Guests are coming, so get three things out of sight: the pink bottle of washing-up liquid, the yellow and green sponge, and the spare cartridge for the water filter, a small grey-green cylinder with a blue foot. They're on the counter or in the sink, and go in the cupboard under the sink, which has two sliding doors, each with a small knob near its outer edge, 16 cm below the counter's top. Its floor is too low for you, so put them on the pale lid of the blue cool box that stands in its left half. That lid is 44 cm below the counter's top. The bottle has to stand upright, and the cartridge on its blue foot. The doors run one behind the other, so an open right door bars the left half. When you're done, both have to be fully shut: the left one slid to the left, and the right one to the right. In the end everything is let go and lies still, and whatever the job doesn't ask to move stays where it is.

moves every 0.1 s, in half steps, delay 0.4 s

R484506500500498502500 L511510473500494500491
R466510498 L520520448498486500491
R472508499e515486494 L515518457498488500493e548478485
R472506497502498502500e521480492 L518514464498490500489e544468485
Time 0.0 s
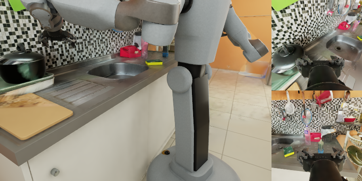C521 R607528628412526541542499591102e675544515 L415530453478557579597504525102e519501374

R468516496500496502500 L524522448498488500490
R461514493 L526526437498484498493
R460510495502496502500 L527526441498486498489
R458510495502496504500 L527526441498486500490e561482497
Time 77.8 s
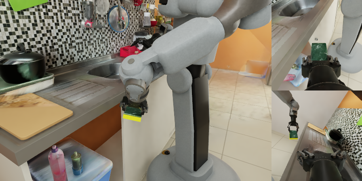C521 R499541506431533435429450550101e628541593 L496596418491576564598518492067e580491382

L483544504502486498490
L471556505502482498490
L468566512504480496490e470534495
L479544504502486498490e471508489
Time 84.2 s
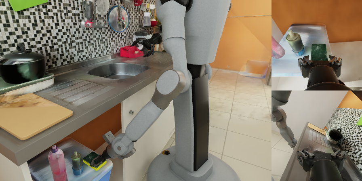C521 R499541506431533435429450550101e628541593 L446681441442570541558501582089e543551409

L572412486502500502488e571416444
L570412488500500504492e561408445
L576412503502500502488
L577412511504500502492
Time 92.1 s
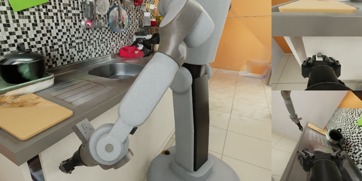C521 R499541506431533435429450550101e628541593 L435619367433564539551500586028e535502373

L485498472
L490498481
L492498483
L490500483
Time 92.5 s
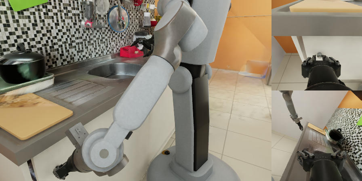C521 R499541506431533435429450550101e628541593 L433619362434564539551500586028e532505374

L490500481
L489498477
L489496477
L488496479496496502500
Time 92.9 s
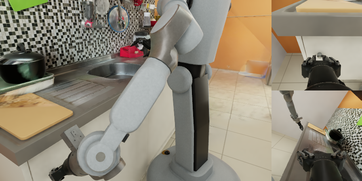C521 R499541506431533435429450550101e628541593 L432619361434564540552499586028e530506374

L490496479496494502500
L490496479496494502500e504506502
L490496479498494502500e504508502
L488496479498494504500
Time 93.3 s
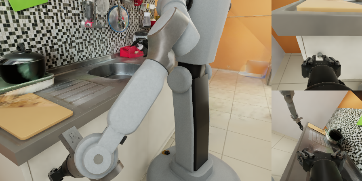C521 R499541506431533435429450550101e628541593 L431619361435564541553499585029e529508375

L490496479498494504500
L490496479496494502500
L490496479496494502500
L490496479496494502500
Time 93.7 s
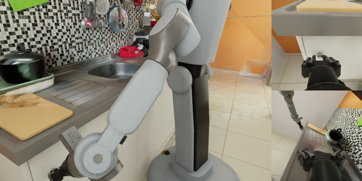C521 R499541506431533435429450550101e628541593 L431619361435564541553498585030e529508375

L490496479498496502500
L490496479498496502500
L490496479496494502500
L490496479496494502500
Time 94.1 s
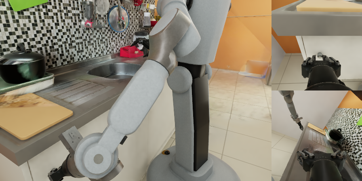C521 R499541506431533435429450550101e628541593 L431619361435564541552499585030e529508375

L490496479496494504500
L490496479498494504500
L497496492498494502519
L504496502496494502519
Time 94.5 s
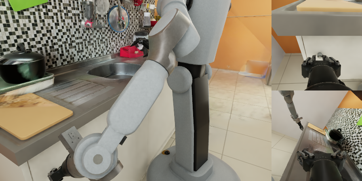C521 R499541506431533435429450550101e628541593 L431619361435564541553499585030e529508375

L518484500498498502525
L532474498502502500515
L543458477500500500509
L552450470
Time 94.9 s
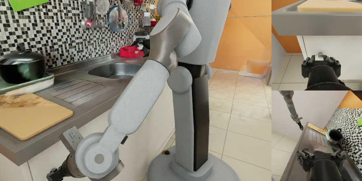C521 R499541506431533435429450550101e628541593 L431619359433564537550501587045e532506374

L558444469
L558442469
L534464482
L511488495
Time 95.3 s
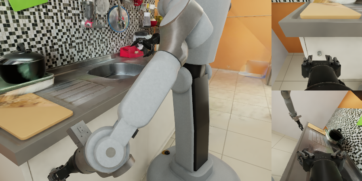C521 R499541506431533435429450550101e628541593 L439612356433564538550501587059e538500372

L495498507
L498498504
L498498504
L498498504
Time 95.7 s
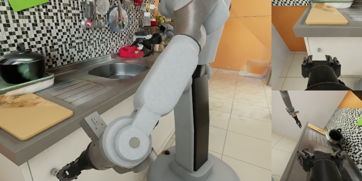C521 R499541506431533435429450550101e628541593 L447605351433564538550501587059e544493371

hold
hold
hold
hold
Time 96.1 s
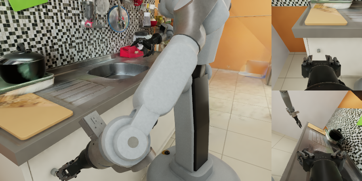C521 R499541506431533435429450550101e628541593 L447604352433564538550501587059e544493371

hold
hold
hold
hold
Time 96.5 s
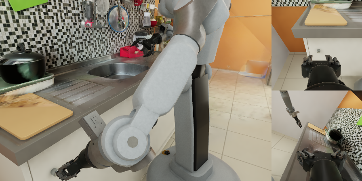C521 R499541506431533435429450550101e628541593 L447604352433564538550501587059e544493371

hold
hold
hold
hold
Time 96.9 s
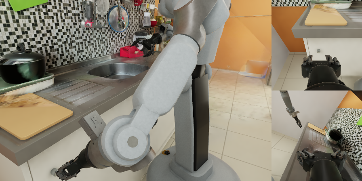C521 R499541506431533435429450550101e628541593 L447604352433564538550501587059e544493371

hold
hold
hold
hold
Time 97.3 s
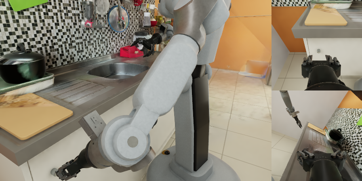C521 R499541506431533435429450550101e628541593 L447604352433564538550501587059e544493371

done
